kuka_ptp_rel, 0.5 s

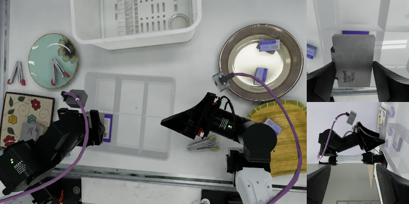R joints 0 85 23 62 -68 91, 268 -133 190, 36 93 0, -1 1 -100, 79. L joints -44 84 60 -49 -15 -38, 230 121 88, 39 -2 -92, -6 -100 0, 60. Camera 298 -197 707, 2 20 -98, 1 -98 -20

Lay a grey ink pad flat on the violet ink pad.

R: GRIP(79.0)
L: PTP_REL {A1 -0.08, A2 2.41, A3 -4.89, A4 7.16, A5 -0.04, A6 -0.14}
L: GRIP(47.0)
